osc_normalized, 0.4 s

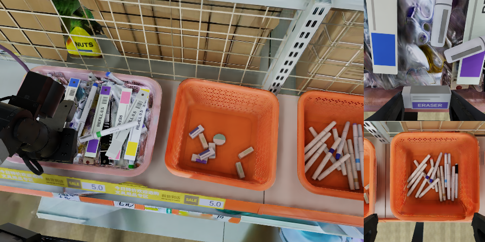R 272 -353 298, 46 1 -89, 1 -100 -1, 90. L 219 270 122, 11 -2 -99, 5 -100 2, 41. Camera 53 -14 803, 37 5 -93, 13 -99 0

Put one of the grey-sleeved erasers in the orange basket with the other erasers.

[0.000, 0.000, 0.000, 0.000, 0.000, 0.000, -1.00, 0.198, -0.150, 0.209, -0.022, -0.126, -0.098, 0.21]
